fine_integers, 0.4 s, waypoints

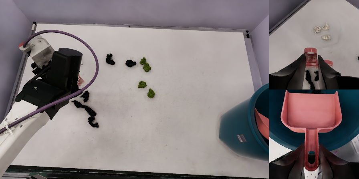R 164 -405 309, 45 -27 -85, -51 -86 0, 25. L 399 289 221, 64 62 -45, 70 -72 0, 21. Camera 147 2 763, 34 1 -94, 4 -100 1
16420,-40482,30909,27859,-7665,7902,2535,39934,28879,22066,-22049,-8905,-13647,2111

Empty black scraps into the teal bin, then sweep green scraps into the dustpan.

15871,-40108,32520,27402,-7555,8891,0,39945,28874,22074,-22047,-8913,-13661,0
